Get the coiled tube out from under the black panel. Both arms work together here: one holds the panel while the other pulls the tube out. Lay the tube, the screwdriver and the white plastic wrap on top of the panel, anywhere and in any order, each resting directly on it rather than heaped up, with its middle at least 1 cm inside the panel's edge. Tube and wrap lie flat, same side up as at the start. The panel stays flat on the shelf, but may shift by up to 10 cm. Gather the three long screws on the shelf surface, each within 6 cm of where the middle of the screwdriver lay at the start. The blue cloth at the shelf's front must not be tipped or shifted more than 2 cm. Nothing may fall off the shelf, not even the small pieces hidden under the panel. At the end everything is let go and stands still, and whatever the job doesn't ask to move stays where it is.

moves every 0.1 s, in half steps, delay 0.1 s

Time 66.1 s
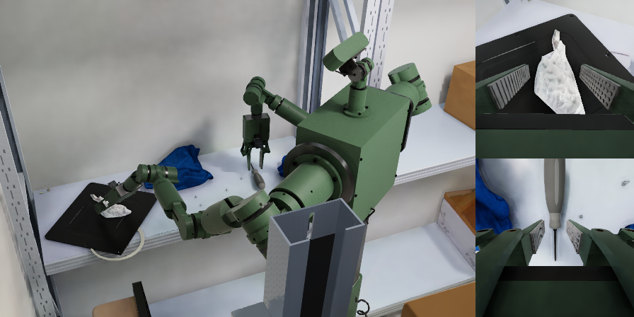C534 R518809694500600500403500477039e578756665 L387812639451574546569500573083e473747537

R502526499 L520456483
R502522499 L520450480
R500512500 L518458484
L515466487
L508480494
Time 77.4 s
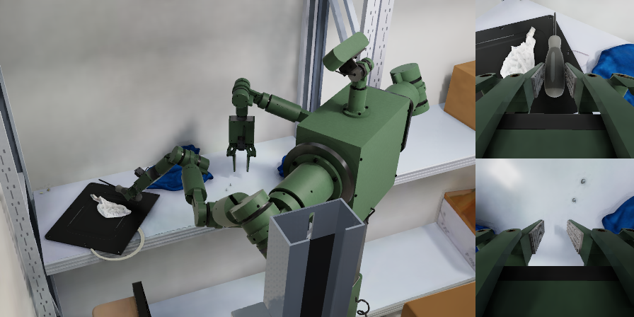C534 R505807688500600500400500502040e572746668 L406808650446575538558500582033e482744547

R478502476
R457502454
R458498452
R460496455
R477498475
R495498494
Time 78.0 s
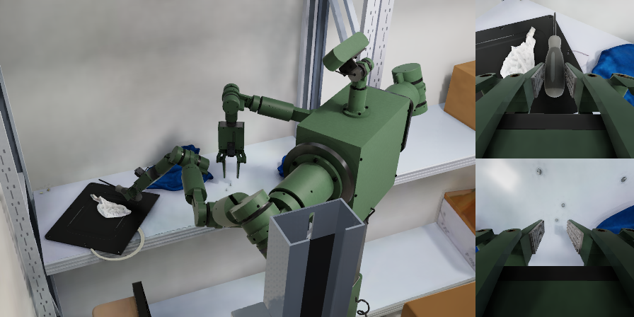C534 R496807677500600500400500502040e567739663 L406808650446575538558500582033e482744547

hold
hold
hold
R497522500500502500480 L500506500
R497544500500502500480 L500510500
R502540499500500500486 L502512499
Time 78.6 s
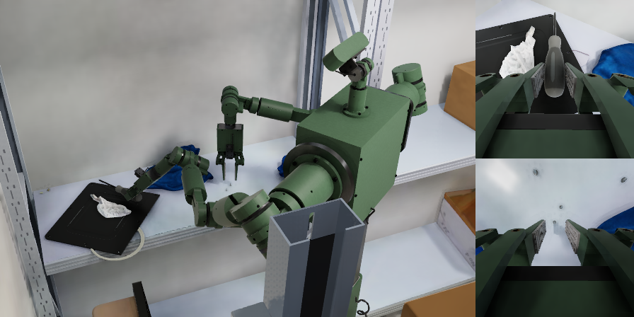C534 R495810677499600500400499503026e567739663 L406809650446575539557500582033e482744547

R502532499 L502512499
R502518499 L499508498
R503504500
hold
hold
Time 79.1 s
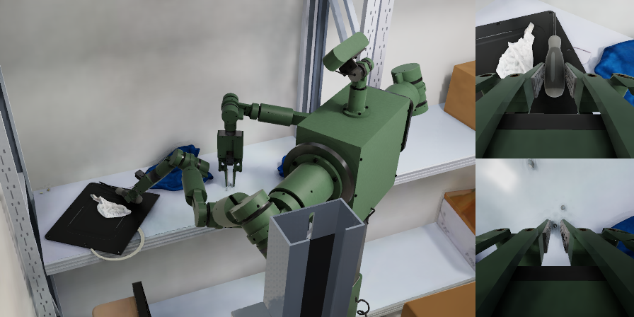C534 R495815677499600500400499503017e568741662 L406811650446575539558500582033e482744547

hold
R500500500500500500483 L500500500500500500514
R500500500500500500483 L500500500500500500512
R500500500500500500490 L500500500500500500509
hold
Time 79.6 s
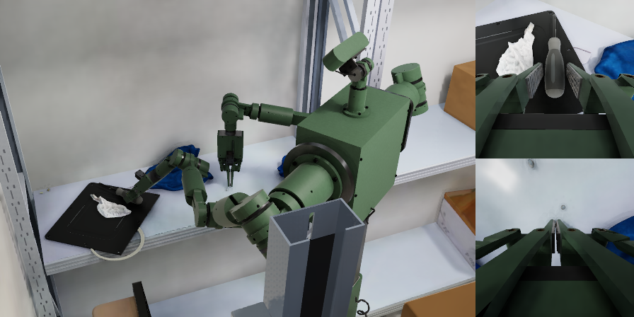C534 R495815677499600500400499503001e568741662 L406811650446575539558500582043e482744547

hold
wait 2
R507478507 L513476491
R515456514 L524454482
R542472541 L527448473496508498500
R571492567 L527440466494516495500
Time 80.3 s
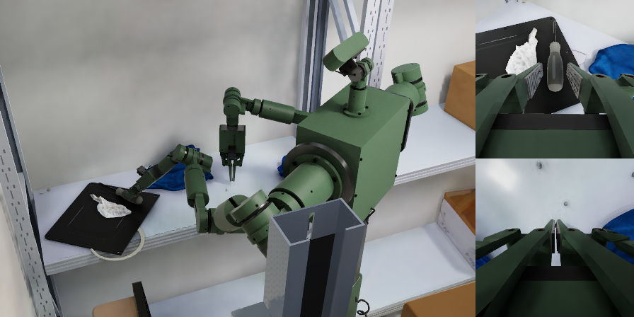C534 R498810680499600500400499503001e569743664 L410803647446575538558500581043e482747544

R561512557 L512444455488534487500
R544526540 L496452446480550480500
R521528519 L486458456485538486500
R505530504 L489466471491526491500
R503516500 L495484486496514495500
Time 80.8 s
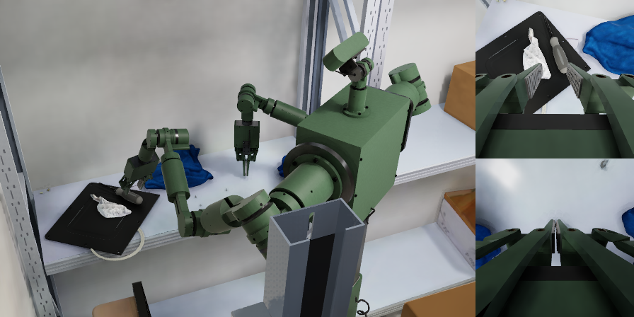C534 R510814690499600500400499503001e577753669 L412791635470586542582500558043e472745538

L496494498
hold
hold
hold
R500500500500500500519
R500500500500500500519
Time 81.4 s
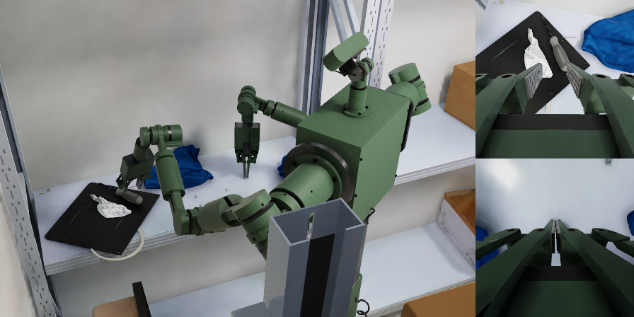C534 R510815691499600500400499503002e578753669 L411789634473586542584500555043e469743538

R500500500500500500517
R500500500500500500506
hold
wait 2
R500482500
R500464500
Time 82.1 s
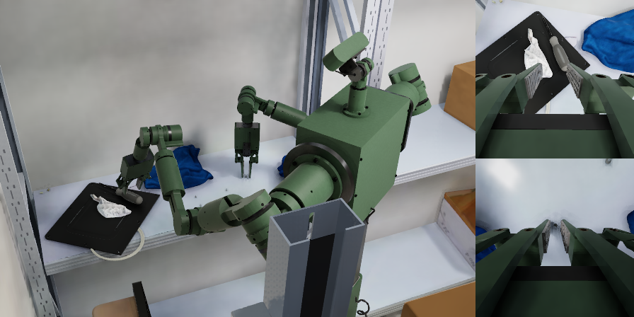C534 R510815691499600500400499503018e577753669 L411790634473587542584500555043e469743538

R497462500
R497468500
R497482500
R499496498
hold
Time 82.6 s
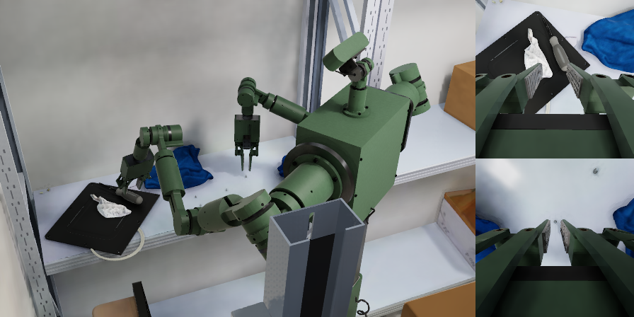C534 R510808691499600500400499503018e575750669 L411790634473587542584500555043e469743538

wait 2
R488498494e491490494
R462496475498504501500e473472480
R437494449498506501500e459454460
R429494428e453442448
R434494415499496498500e456440443
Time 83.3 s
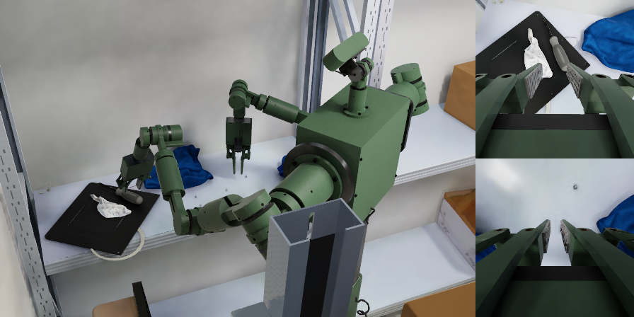C534 R500807683499600500400499506018e570744664 L411790634473587542584500555043e469743538

R452498419500494497500e467448450
R473498445e483470466
R492498479e495492486
R499500496
hold
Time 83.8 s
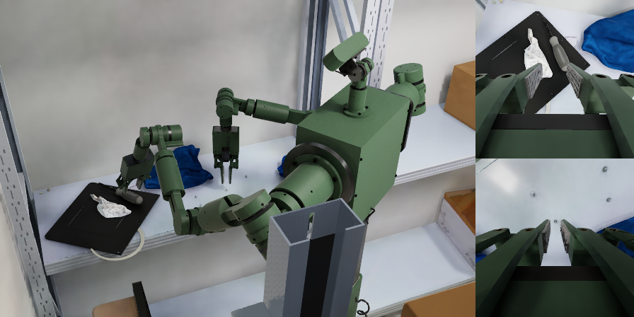C534 R492807669500600500400500503018e563735655 L411790634473587542584500555043e469743538

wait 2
R499522498
R500542497
R502540499
R502534499
R502516499
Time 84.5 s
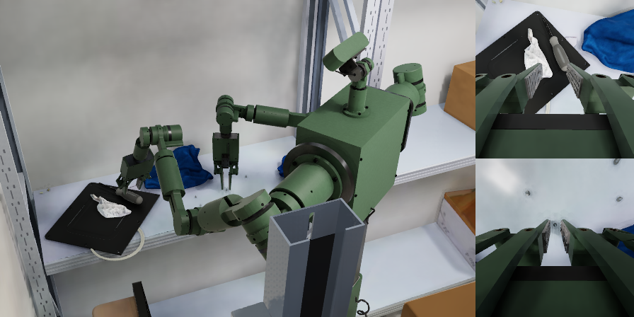C534 R491814669500600500400500503018e564737654 L411790634473587542584500555043e469743538

hold
hold
hold
R500500500500498500482
R500500500500498500482
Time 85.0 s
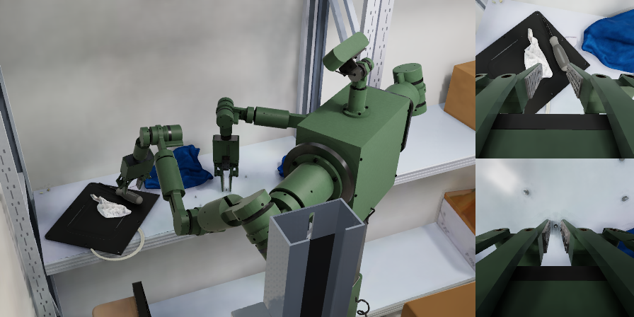C534 R492816669500600500400500503014e564737654 L411790634473587542584500555043e469743538

R500500500500500500490
hold
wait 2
R509478509
R516454516
R544472545500496500499
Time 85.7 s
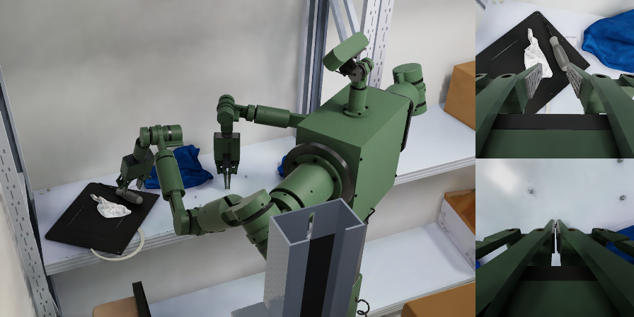C534 R493812670500600500400500503001e566739655 L411790634473587542584500555043e469743538

R574494572500492500499
R583504578500492500499e550570543
R586504579500492500499e552562549
R568514564
R547524545500498500499
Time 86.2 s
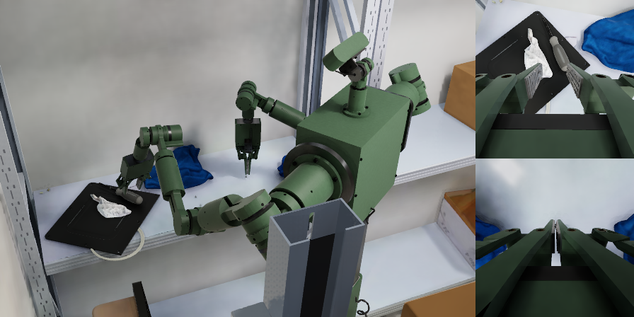C534 R512810688500600500400500495001e575752663 L411790634473587542584500555043e469743538

R525528521
R506532505
R501518502
hold
hold
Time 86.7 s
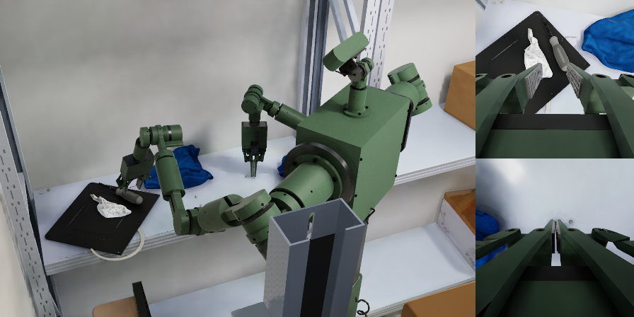C534 R517816693500600500400500495001e580757665 L411790634473587542584500555043e469743538

hold
R500500500500498500519
R500500500500500500519
R500500500500500500516
R500500500500500500505
hold
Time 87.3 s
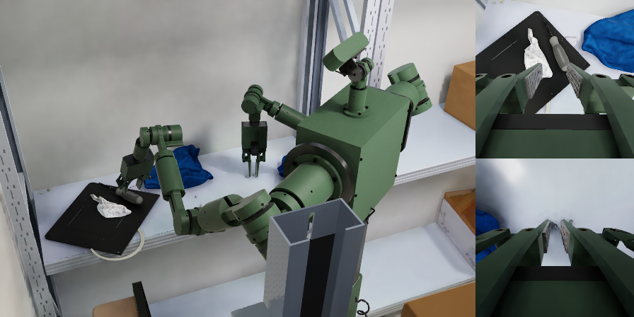C534 R517816693500600500400500494018e579757665 L411790634473587542584500555043e469743538

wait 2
R500482500
R500464500
R499462498
R499466498
R498482501
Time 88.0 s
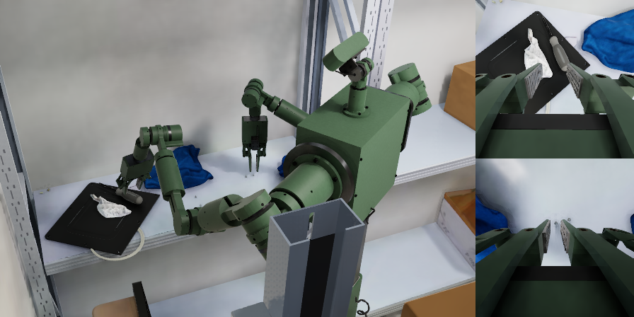C534 R517809693500600500400500494018e578755665 L411790634473587542584500555043e469743538

hold
hold
hold
R489502478e495498486
R462502426500506500500e481486452
R438500370497510500500e469474419
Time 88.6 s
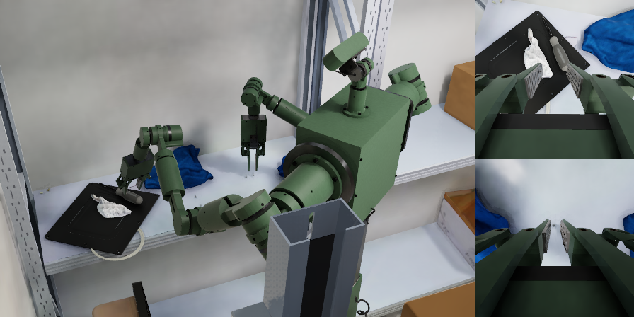C534 R514808688500600500400500496018e576753662 L411790634473587542584500555043e469743538

R434496340498510501500e468466405
R446492349501506502500e477466410
R469494399e487474441
R488496459e494488477
R498498494
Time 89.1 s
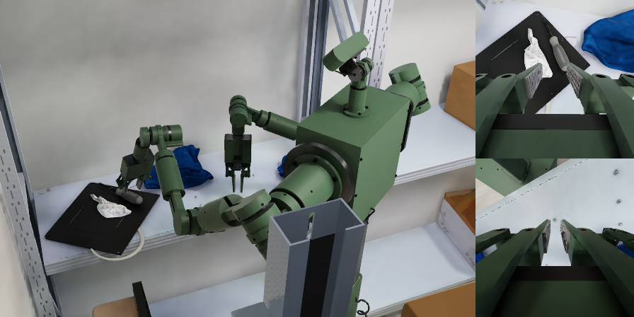C534 R502807656500600500400500502018e571747643 L411790634473587542584500555043e469743538

hold
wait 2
R503522498
R506544495
R506542498
R503534500e510514520
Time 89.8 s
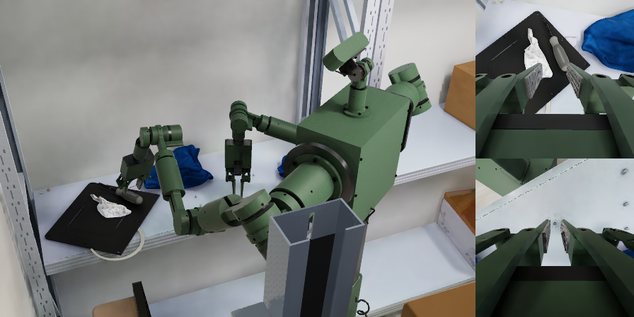C534 R502812655500600500400500502018e572749642 L411790634473587542584500555043e469743538

R502518499e505508521
R502504503
hold
hold
R500500500500502500482
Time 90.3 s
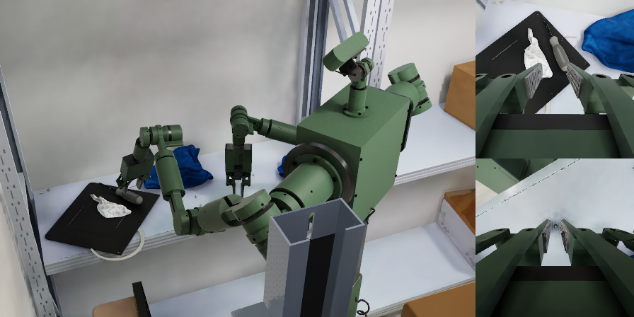C534 R502816655500600500400500502018e573751644 L411790634473587542584500555043e469743538

R500500500500502500482
R500500500500500500490
hold
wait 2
R504478509
R508456519
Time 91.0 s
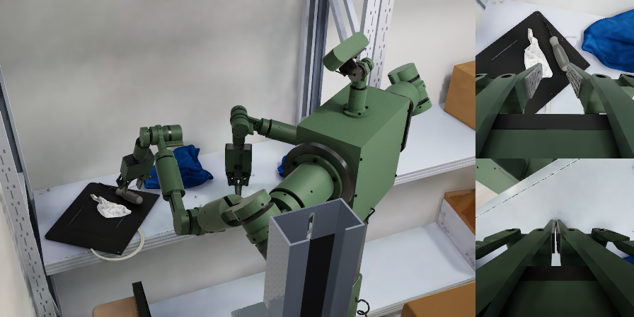C534 R503815655500600500400500503001e573751646 L411790634473587542584500555043e469743538

R525470556
R540490590
R547500599e525528573
R548502601e529526578
R538514581
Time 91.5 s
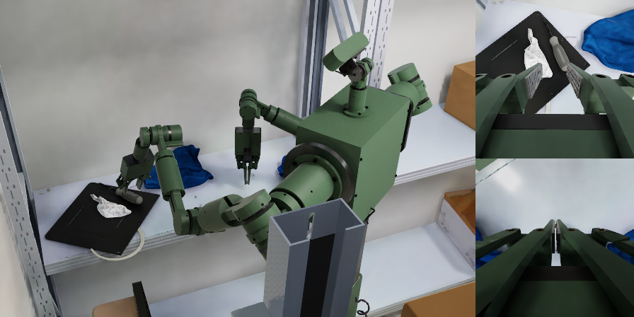C534 R512809675500600500400500502001e576755656 L411790634473587542584500555043e469743538

R526524553
R513526525
R504528505
R500516500
R500504500
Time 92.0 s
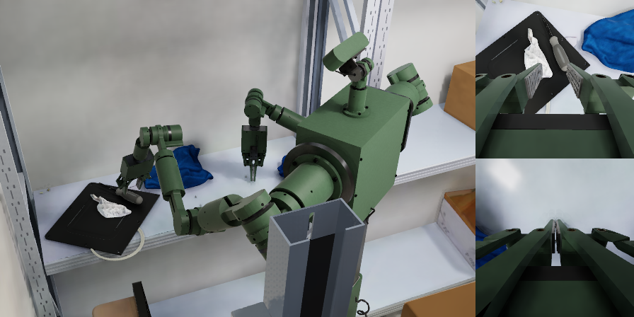C534 R516815684500600500400500503001e581759662 L411790634473587542584500555043e469743538

hold
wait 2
R500500500500500500519 L500500500500500500492
R500500500500500500519 L500500500500500500492
R500500500500500500517 L500500500500500500494
R500500500500500500506
